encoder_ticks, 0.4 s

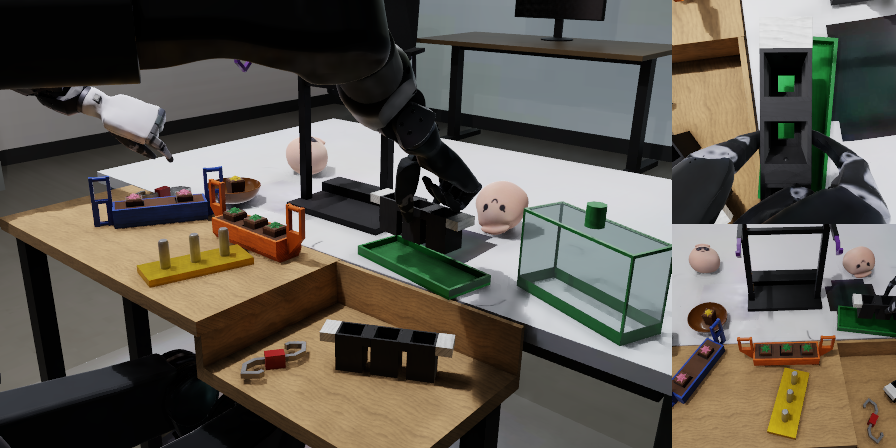R joints -81 -43 101 25 52 26 -3, 592 -236 93, 3 34 -94, 100 -10 -1, 35, tips -4 92 169, -5 145 185, -15 93 120, -33 96 122, -55 97 119. L joints -63 63 -85 32 67 -21 41, 535 342 82, 58 14 -81, 24 -97 0, 34, tips -1 109 159, -1 165 168, 8 104 106, 27 105 107, 46 109 110. Camera -155 -801 418, 67 66 -34, 70 -72 -1
1124,1555,3202,2327,2644,2344,2009,35,-4,92,169,-5,145,185,-15,93,120,-33,96,122,-55,97,119,1336,2766,1079,2411,2816,1807,2509,34,-1,109,159,-1,165,168,8,104,106,27,105,107,46,109,110

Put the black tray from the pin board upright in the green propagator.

1112,1595,3289,2374,2737,2321,1951,0,-4,92,169,-5,145,185,-15,93,120,-33,96,122,-55,97,119,1336,2766,1079,2411,2816,1807,2509,34,-1,109,159,-1,166,168,8,104,106,27,105,107,46,109,110
